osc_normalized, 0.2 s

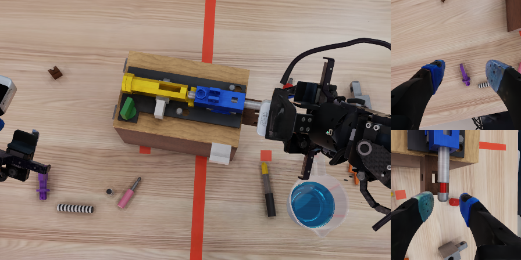R 336 -113 151, 44 45 -77, 89 -10 45, 29. L 269 261 181, 47 -9 -88, -26 -96 -4, 46. Camera 128 1 819, 24 1 -97, 6 -100 0

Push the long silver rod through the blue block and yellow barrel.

[-0.001, -0.007, -0.003, 0.000, 0.000, 0.000, 0.36, 0.000, 0.000, 0.000, 0.000, 0.000, 0.000, 0.01]
